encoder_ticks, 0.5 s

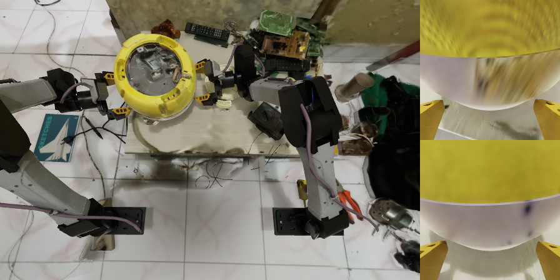R joints 22 148 96 26 -71 -34, 455 47 63, -9 99 -13, 98 11 16, 93. L joints 20 124 75 -40 75 104, 406 286 81, 32 -91 -27, -94 -27 -22, 93. Camera 91 -4 644, 27 0 -96, 0 -100 0
2300,3728,3137,2343,1237,1658,93,2271,3464,2897,1588,2896,3228,93

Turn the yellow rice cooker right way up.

2315,3726,3146,2353,1240,1666,94,2254,3457,2890,1606,2919,3191,94
